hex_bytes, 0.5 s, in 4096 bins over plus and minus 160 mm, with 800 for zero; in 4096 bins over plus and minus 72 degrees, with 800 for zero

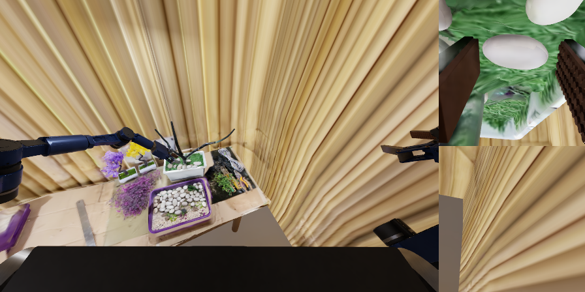R 508 289 311, 0 60 80, 88 -38 28, 75. L -264 724 608, 50 84 23, -41 0 91, 42. Base. Camera 844, 0 70 71, 100 0 0

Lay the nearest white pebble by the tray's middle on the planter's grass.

8008008008008008000008B158A4F07D58677307698018007FB
